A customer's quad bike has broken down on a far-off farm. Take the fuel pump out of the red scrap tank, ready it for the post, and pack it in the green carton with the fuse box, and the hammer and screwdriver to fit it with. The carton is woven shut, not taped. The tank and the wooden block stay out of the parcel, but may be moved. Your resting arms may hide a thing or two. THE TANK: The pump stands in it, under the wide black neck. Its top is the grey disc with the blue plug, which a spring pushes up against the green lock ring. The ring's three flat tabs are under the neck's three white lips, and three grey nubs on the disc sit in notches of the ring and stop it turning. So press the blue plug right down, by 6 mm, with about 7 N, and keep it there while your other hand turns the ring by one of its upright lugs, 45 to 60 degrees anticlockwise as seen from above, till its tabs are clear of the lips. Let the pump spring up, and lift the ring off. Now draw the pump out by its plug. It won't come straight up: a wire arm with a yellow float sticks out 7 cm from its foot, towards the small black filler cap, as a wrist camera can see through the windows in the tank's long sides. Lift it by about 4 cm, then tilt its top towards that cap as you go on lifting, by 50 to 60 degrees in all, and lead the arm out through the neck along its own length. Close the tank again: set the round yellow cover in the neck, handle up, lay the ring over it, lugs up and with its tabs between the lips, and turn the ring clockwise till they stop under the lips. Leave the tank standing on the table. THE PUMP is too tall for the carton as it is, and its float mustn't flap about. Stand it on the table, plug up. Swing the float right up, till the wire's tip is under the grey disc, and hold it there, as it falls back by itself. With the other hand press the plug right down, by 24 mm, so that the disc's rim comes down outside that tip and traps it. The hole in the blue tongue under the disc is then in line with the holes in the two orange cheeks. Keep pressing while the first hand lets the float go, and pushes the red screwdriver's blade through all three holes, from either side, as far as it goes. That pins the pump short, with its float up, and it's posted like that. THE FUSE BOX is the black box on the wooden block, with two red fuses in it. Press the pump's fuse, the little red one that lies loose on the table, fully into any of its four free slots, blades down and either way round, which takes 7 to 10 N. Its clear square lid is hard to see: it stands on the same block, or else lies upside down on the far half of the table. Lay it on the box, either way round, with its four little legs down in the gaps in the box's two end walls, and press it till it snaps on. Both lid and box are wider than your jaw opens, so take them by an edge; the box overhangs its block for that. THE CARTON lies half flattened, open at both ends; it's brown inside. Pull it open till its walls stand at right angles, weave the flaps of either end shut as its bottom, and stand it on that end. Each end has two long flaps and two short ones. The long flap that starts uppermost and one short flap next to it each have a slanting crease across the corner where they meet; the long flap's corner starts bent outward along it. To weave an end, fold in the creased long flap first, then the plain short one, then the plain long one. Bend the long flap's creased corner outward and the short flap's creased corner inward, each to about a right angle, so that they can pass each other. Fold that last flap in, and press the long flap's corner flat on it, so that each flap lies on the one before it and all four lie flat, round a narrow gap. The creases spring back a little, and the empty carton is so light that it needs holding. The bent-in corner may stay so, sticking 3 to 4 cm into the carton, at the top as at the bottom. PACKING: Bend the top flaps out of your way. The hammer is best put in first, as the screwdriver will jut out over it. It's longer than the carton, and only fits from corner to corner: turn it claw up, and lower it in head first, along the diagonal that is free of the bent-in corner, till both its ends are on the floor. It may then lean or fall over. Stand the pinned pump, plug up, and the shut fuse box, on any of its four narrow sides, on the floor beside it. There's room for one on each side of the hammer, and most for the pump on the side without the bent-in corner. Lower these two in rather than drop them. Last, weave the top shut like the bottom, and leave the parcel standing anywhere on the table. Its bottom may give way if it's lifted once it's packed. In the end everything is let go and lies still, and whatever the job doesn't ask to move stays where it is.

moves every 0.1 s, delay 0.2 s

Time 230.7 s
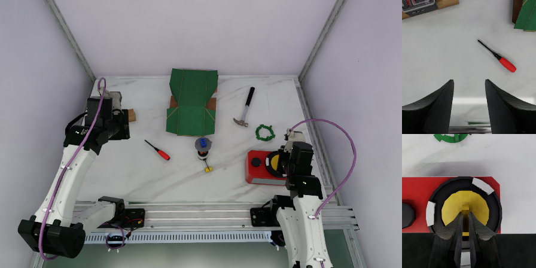C559 R579711346511563577599497488009 L427683363501570572600499499043

R499507489497502501492
R499508487496502501492
R499509486495502501492
R500510488492502502492
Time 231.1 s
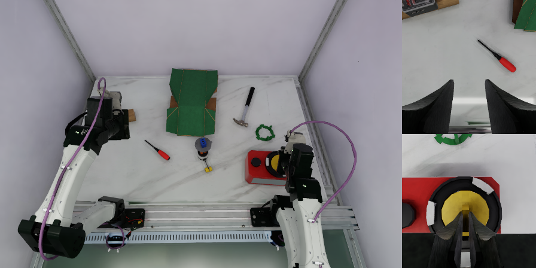C559 R579711345511561579599498488009 L427683363501570572600499499043

R500512490489502502492
R500513491486502502492
R500512492484502503492
R500512491483502503492
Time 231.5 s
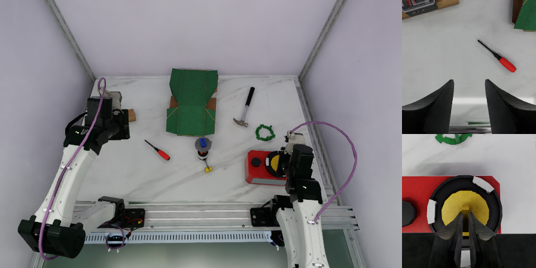C559 R579711345511561578599498488009 L427683363501570572600499499043

R500512491483502503492
R500511491483502503492
R500511491483502503492
R500510490486502502492
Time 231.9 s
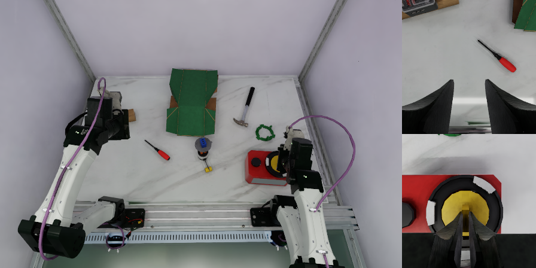C559 R579712346510569571599497489009 L427683363501570572600499499043

R500509489490502502492
R500507488493502502492
R500508488493502501492
R500508488493502501492
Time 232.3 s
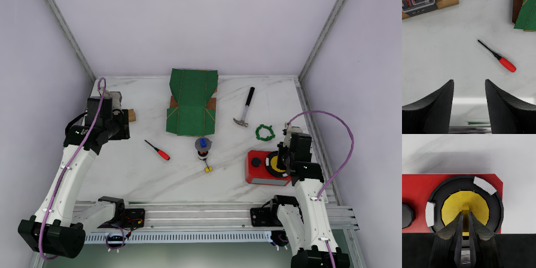C559 R579713347509575566599497489009 L427683363501570572600499499043

R500508488493502501492
R500507488493502501492
R500507488493502501492
R499507488493502501492
R499507488494502502492
R500507488494502502492
R500507488494503502492
R500508488493502501492
R500508488493502501492
R500508488493502501492
R500508488493502501492
R499508488493502501492
R499508488493502501492
R500507488493502501492
R500507488493502502492
R500507488493502502492
R499507488494502501492
R500507488494502501492
R500507488493502501492
R500508488493502501492
R500507490494502501514
R501504492496502501500
R501503493496501500509
R501500498499501500500
R502498500500501499507
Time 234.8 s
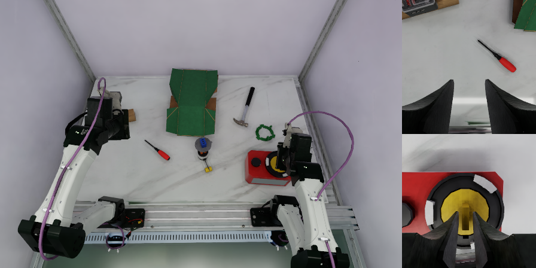C559 R579713346509576565599497489021 L427683363501570572600499499043

R503497502501500499509
R503487502501500499507
R502477502
R502466506
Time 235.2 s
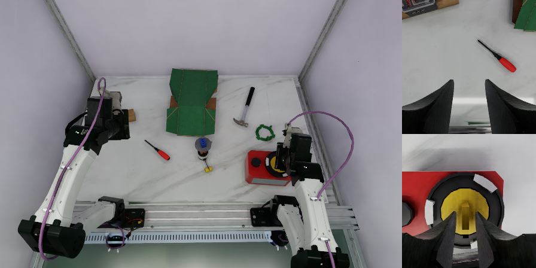C559 R579713346509576565599497489028 L427683363501570572600499499043

R501457509501501499500
R501462529501504499500
R500470546500507499500
R497487564501510500506
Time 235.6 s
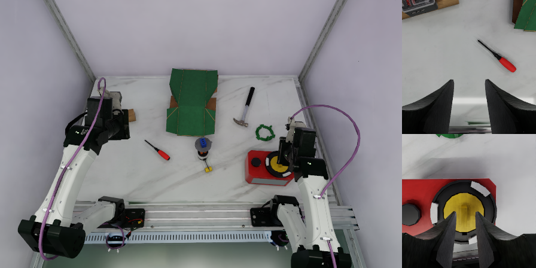C559 R580704349510574567599497488028 L427683363501570572600499499043

R496496576505513500506
R493508580510514499507
R490511580514515499500
R487517577517515499500
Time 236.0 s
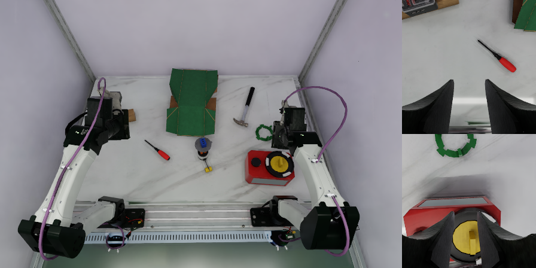C559 R578705362512579560599495486033 L427683363501570572600499499043

R486523572517514500500
R486528564517514501500
R487535556516513501500
R492524538513511501500
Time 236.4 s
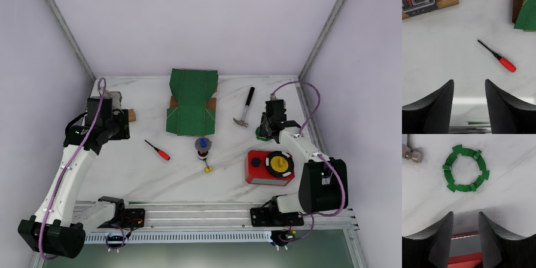C559 R572718383519576562597494477036 L427683363501570572600499499043

R498511522510508501500
R502495512508507500500
R504489510507505500500
R504492505505505500500
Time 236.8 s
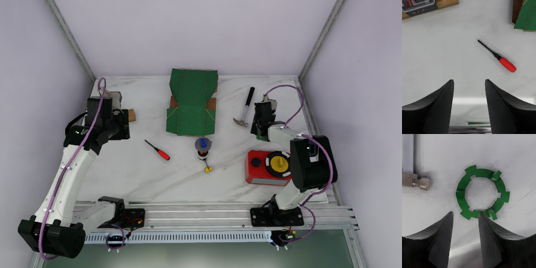C559 R568728393522572566596497471036 L427683363501570572600499499043

R503494503504504500500
R503495502503504500500
R504495501502504499500
R504496501502504499500
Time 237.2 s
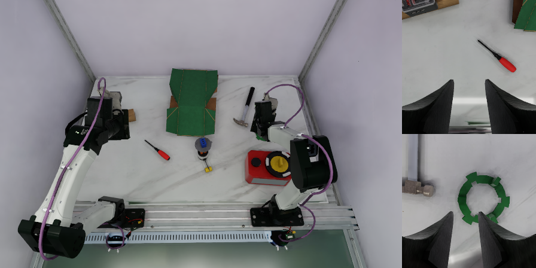C559 R569727394523569568595498470036 L427683363501570572600499499043

R503496501502503499500
R503496501502503500500
R503496501502503500500
R503496500502503500500
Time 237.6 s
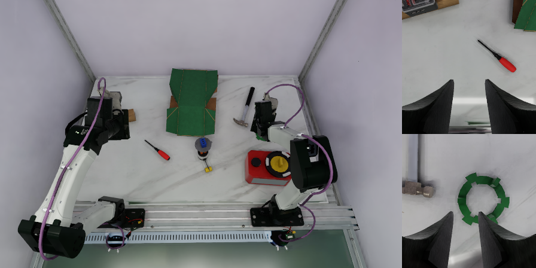C559 R569727394523569569595498470036 L427683363501570572600499499043

R503496500502503500500
R503496500502503500500
R503496500502503500500
R503496500502503500500
R503496500501503499500
R503497500
R502497500
R501497500
R500497500
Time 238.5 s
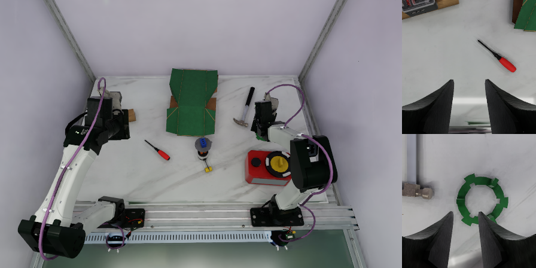C559 R569726395525568569595498468036 L427683363501570572600499499043

R500497500
R500497500
R500497500
R500506506501502500500
R500514510501503500500
R500517512501503500500
R500523512499503500500
R500520511499503500500
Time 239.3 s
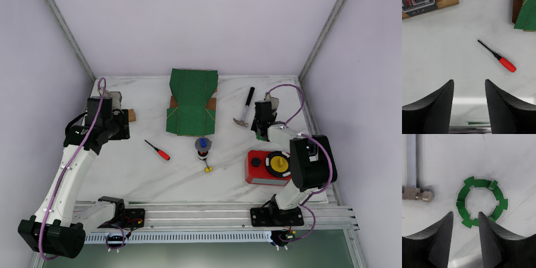C559 R570726395526567569594499466036 L427683363501570572600499499043

R500516511
R500512511
R500507510
R500506509
